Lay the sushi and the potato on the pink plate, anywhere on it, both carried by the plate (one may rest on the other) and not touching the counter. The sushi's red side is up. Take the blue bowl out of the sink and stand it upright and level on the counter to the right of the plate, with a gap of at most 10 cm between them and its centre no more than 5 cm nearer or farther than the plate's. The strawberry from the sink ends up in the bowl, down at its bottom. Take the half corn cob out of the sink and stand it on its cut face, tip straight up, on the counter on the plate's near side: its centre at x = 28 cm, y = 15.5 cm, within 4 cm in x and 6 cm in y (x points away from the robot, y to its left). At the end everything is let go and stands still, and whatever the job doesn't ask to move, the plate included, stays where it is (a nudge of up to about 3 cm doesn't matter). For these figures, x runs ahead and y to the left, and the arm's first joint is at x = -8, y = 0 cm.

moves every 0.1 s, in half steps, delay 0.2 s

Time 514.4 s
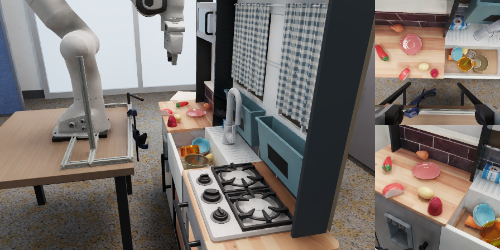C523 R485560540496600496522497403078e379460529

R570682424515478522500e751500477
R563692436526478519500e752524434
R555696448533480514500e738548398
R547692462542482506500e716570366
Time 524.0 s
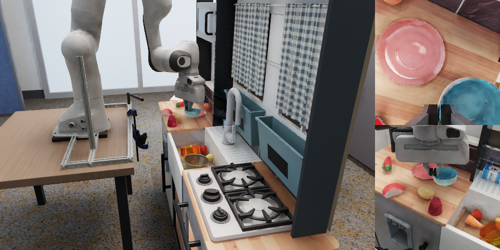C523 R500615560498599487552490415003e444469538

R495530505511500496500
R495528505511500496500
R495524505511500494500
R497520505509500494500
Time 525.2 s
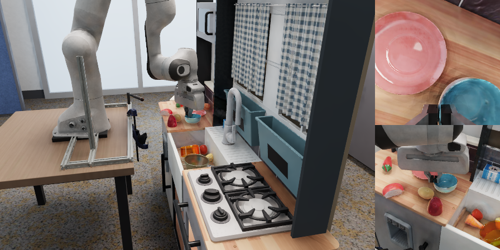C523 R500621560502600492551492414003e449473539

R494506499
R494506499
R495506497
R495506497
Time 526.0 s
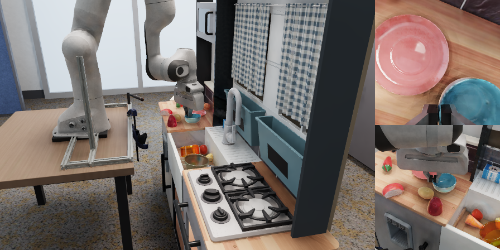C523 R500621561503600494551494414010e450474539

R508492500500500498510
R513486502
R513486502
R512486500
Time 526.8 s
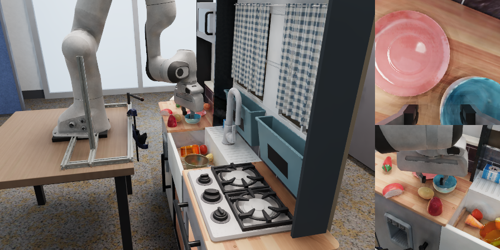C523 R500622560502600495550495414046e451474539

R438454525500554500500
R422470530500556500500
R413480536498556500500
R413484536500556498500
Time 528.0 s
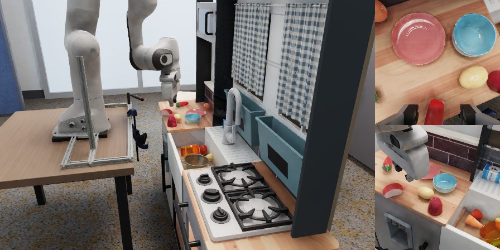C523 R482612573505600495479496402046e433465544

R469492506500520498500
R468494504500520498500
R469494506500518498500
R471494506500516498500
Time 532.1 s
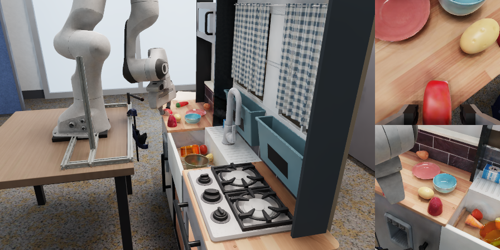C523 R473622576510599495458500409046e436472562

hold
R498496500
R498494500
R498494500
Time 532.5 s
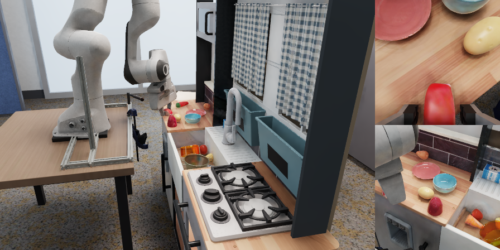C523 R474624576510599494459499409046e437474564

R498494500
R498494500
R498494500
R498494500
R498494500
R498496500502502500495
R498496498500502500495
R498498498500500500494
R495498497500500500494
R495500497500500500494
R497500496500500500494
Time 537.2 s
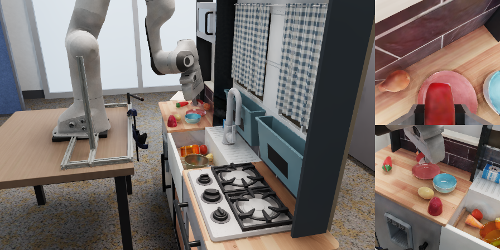C523 R511613579517598497467503406027e446473548

R498496500
R498496498
R498496498
R498496498
R498496498
R498496498
R498496498
R498510498500502502500
R498520498499502504500
R498528498499500506500
R498528500499500506500
R500532502499500506500
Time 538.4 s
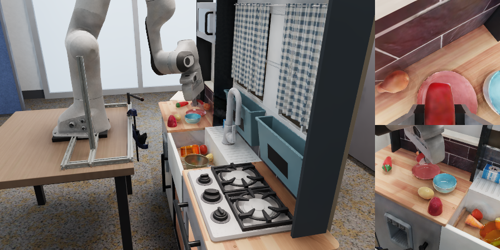C523 R510614579517599497467503406027e447473548

R505532503
R507534505499498506500
R507534505499498506500
R507534505499498506500
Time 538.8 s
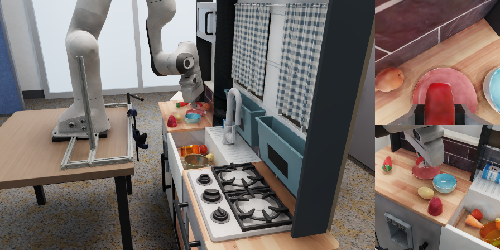C523 R509616578514599496466501406027e448474548

R509532504
R509526504
R507522505
R507516505
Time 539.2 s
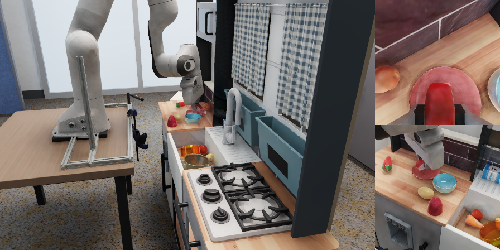C523 R509619578512599495467500406027e450476548

R507514503
R507514503
R507514503
R505512503
R505510503
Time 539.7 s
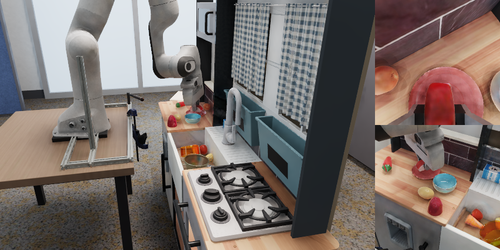C523 R510620578512599495467499406027e451477549

R502506502
hold
hold
hold
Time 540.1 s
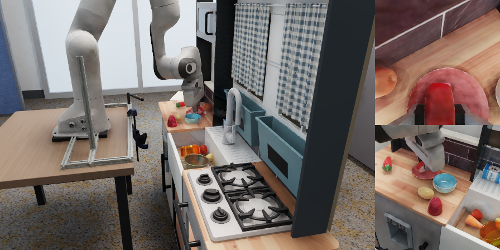C523 R510622579511599495467499406027e452478549

hold
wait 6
R498496500502500500537
R498498500500500500537
R498498498500500500524
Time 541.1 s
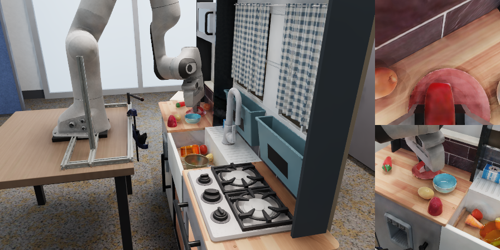C523 R510622579511599496467499406027e453478549

hold
hold
hold
hold
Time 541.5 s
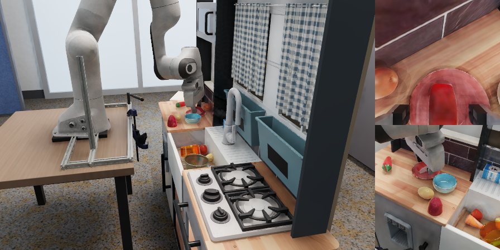C523 R511621579511599496467500406065e452478549

R484462491
R468426482500496500500
R449426461500480500500
R433436440498464500500
R421456424496454501500
R419470421496448501500
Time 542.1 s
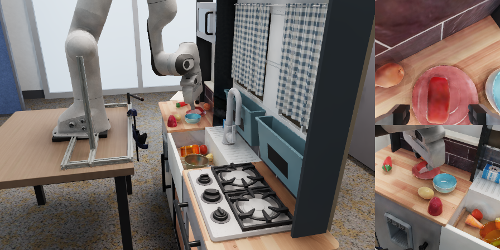C523 R508615577512599498473501404064e448474545

R438480445498462500500
R445482452500464498500
R451484461500464498500
R454484463500464498500
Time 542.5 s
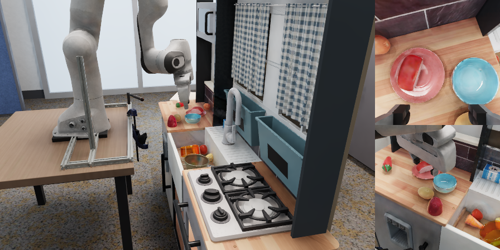C523 R499612568511599499492500400064e441468539

R466488472500474498500
R470486473500478498500
R475488479500480498500
R476488480500480498500
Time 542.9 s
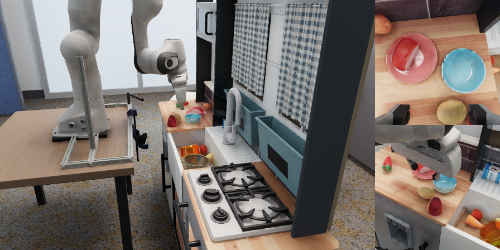C523 R492610562511599501509500400064e438466535

R478490482500482498500
R480490482500484498500
R482490483500486498500
R483492485500486498500
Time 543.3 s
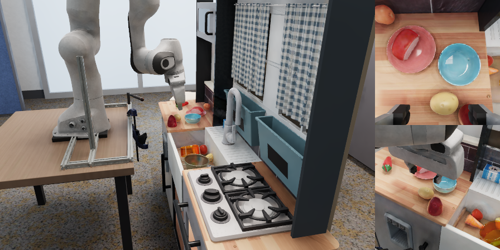C523 R489610559511599502518500402064e435464534

R483492485500486498500
R488492490500490498500
R491492494500492498500
R495494497
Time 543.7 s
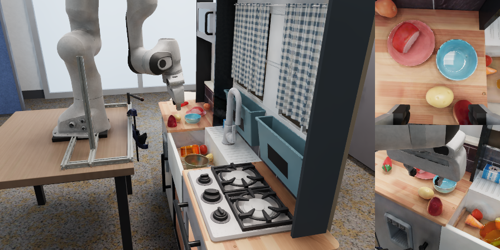C523 R487609557511599503524500403064e434464532

R496494499
R498496498
R498496498
R498496498
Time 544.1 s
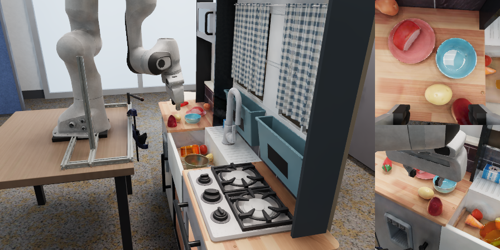C523 R487609556511599503525500403064e433464532

hold
hold
hold
hold
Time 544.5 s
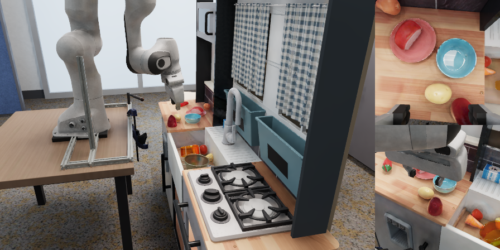C523 R486609556511599503527500404064e433463532

hold
hold
R505522503
R509538504500504500500
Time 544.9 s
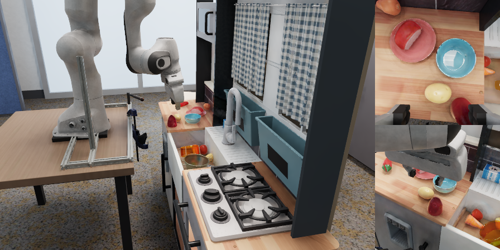C523 R486608556511599503527500404064e433463532

R513550505
R516558507
R518562507
R519558504
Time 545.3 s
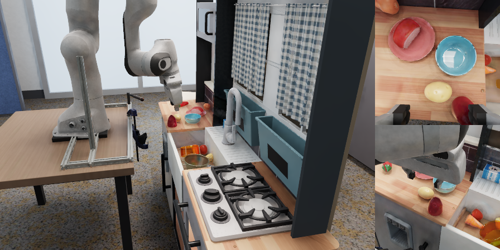C523 R485610556513599504525500403064e435464534

R518554500
R520548500
R518544498
R518542498496500501500
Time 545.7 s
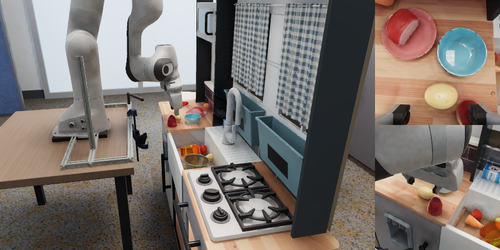C523 R485615557512599504525501403064e441468538

R518540498
R518534498
R520528498
R520524496
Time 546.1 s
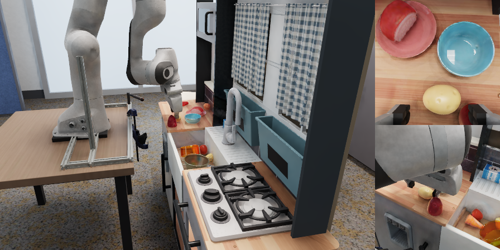C523 R485619557511599505525502403064e445471542

R520520496
R518518496
R518518498
R516518499
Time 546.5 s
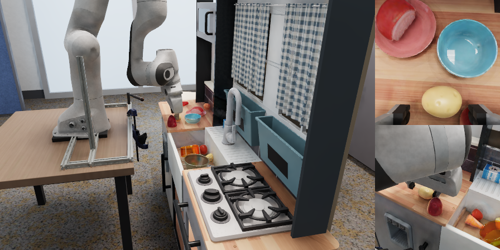C523 R485620557511599504525502403064e446471543

R510514500
R506510499
R502504500
hold
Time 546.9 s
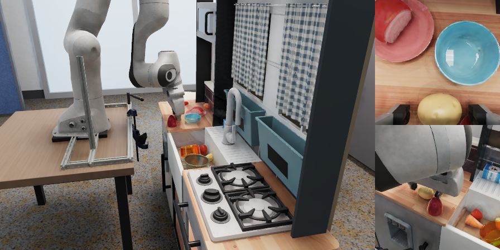C523 R488622557511599503525500403064e448473546

R500496498
R498494498
R498494498
R498494500
R498494500
R498494500
R498494500
R498494500
R498494500500500500495
R496496499500500500495
R496496499500500500494
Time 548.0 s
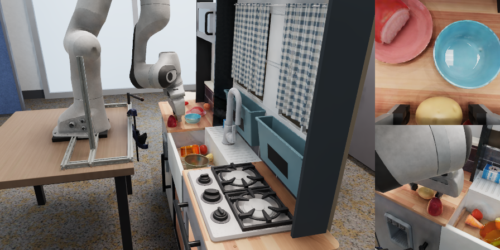C523 R488622556511599503524500403064e448474546

R494498499500500500494
R496500499500500500495
R498500498500500500494
R500500498500500500495
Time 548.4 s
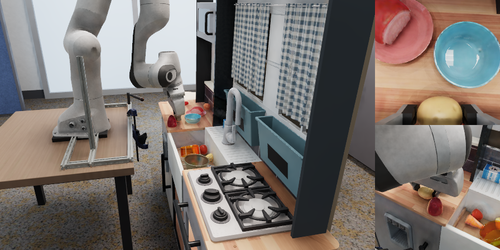C523 R488622557512599503524500403048e448474546

R500500498500500500494
R500500500500500500494
R500500500500500500495
R502500500500500500494
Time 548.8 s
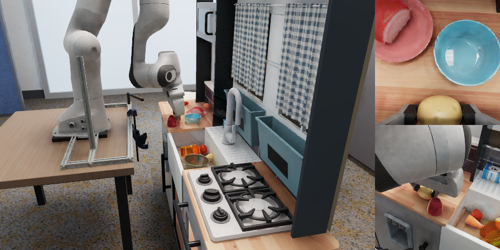C523 R488622556511599503524500403045e448474546

R500500500500500500507
hold
R499470506500490500500
R497438515500480500500
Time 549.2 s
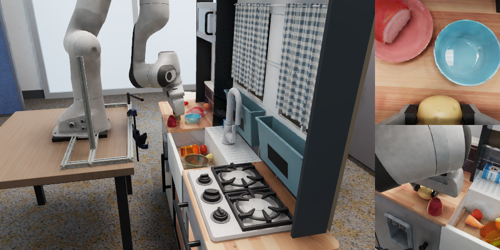C523 R488622556511599503524500403044e448473545

R515432523498466500500
R533430524498456498500
R551444522495450497500
R559464527496448499500
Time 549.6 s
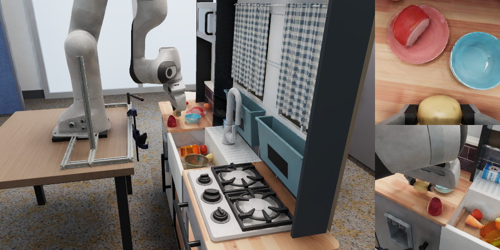C523 R488617561510599506534502406044e445470538

R560484533496450501500
R560496535498456502500
R556502535500462502500
R544510528503476504500
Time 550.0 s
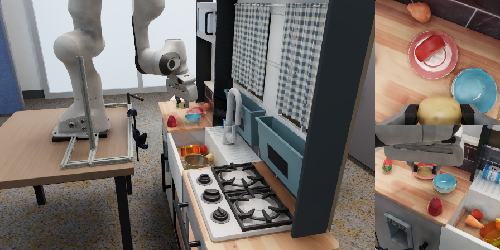C523 R494610563511599506555499416044e440467530

R538514527503480505500
R535514523503484505500
R535514523503484504500
R535512523503486504500
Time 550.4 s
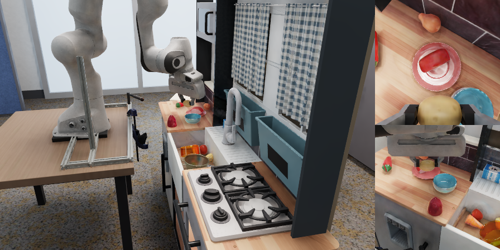C523 R499609566511599507568498426044e442468528

R533512524501486504500
R533510524501486504500
R533510522503486504500
R530510518503492504500
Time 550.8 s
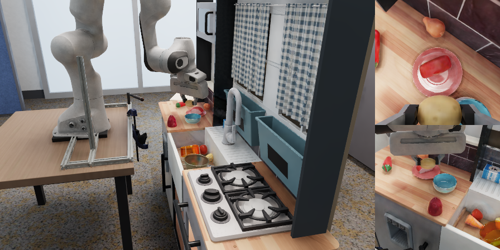C523 R502609568509599508574498433044e444469527

R526510515503496504500
R519510512
R517510513
R515508511
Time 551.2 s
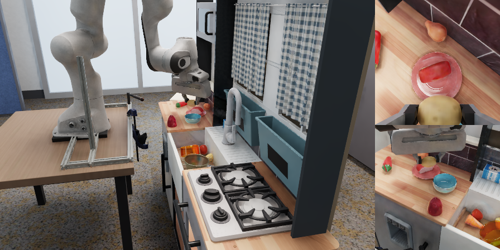C523 R504609569509599508577498436044e445470526

R514508509
R511506506
R507506503
hold
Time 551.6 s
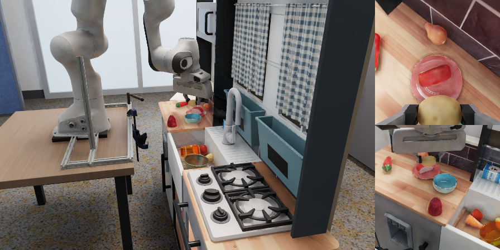C523 R506610571508599509577499437044e447471525

hold
hold
R498496498
R498496498
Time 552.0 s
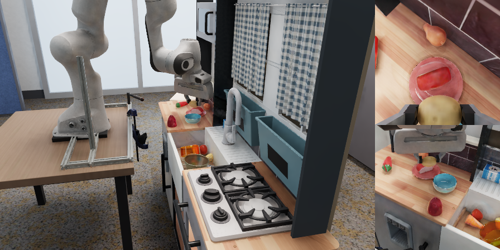C523 R507611571507599510577501436044e449472524

R498496498
R498496498
R498496498
R498496498
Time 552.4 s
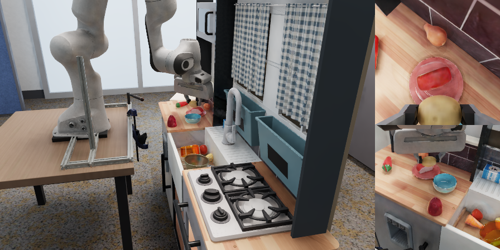C523 R507611571507599510577501437044e449472524

R498496498
R497512496
R497524496
R497532496
R498530502
R502530508
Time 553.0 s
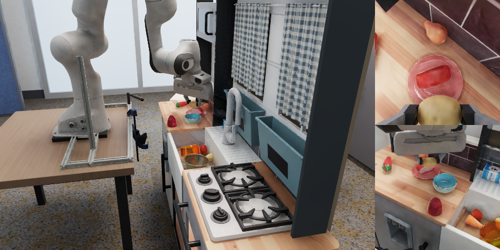C523 R506612570507599508578499438044e449473524

R504530511506504499500
R506532511506504499500
R506534511506504501500
R506534511506504501500
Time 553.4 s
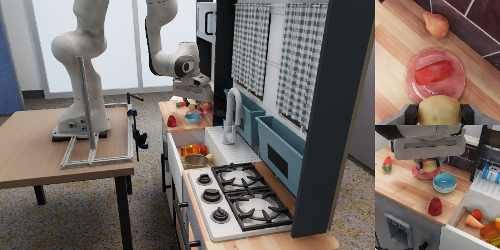C523 R505615569507600507579498438044e451474526

R508534511506504499500
R508530511506504499500
R508524511506504499500
R506518511506504499500
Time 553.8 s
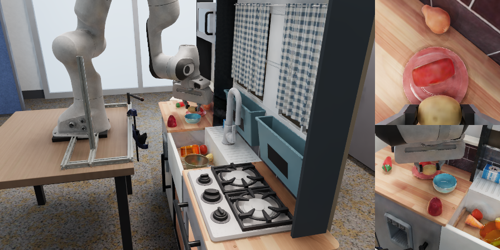C523 R505617569507600507579499438044e453475526

R508514511506504499500
R508512511506504499500
R506512511506504499500
R506512509504504499500
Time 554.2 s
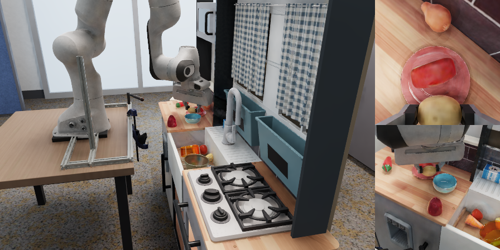C523 R505618569507600507579499438044e454476527

R503510505
R503506504
hold
hold
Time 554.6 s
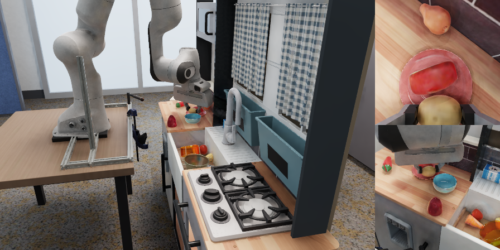C523 R506620571507599509578500437044e455477527

hold
hold
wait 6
R498498498500500500514
R498498498500500500512
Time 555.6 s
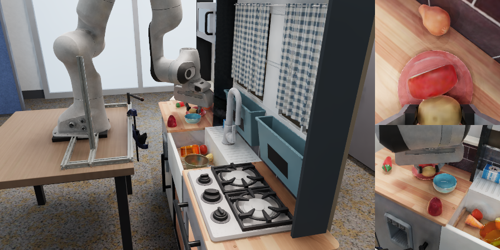C523 R506620571508599509577500437044e456478528

R498498498500500500506
hold
hold
hold
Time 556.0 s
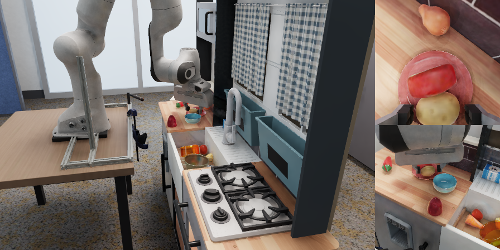C523 R506620571508599509577500437056e456478528

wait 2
R491460496507504494500
R487422495516510491500
R487402466525518483500
R490398433530524478500
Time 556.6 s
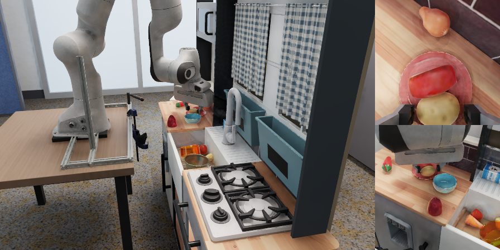C523 R507620571508599510577500437054e456478527

R490428402527526480500
R490460390523524483500
R493482393520522488500
R494492430514514491500
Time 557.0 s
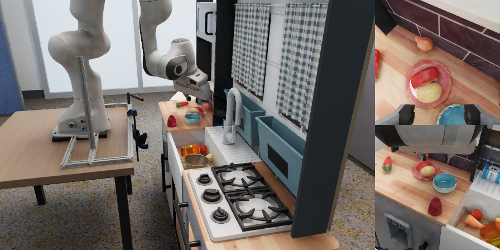C523 R507606563521595524568504427054e446471517

R499500437511514494500
R504508438511514496500
R508514427511516496500
R508516437511514496500
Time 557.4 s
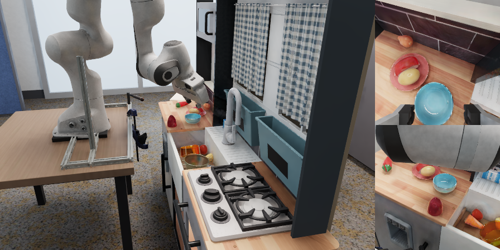C523 R506604549528592528559506419054e442471509

R506524431507514496500
R508530427504514499500
R510534418502516502500
R513530434502514500500
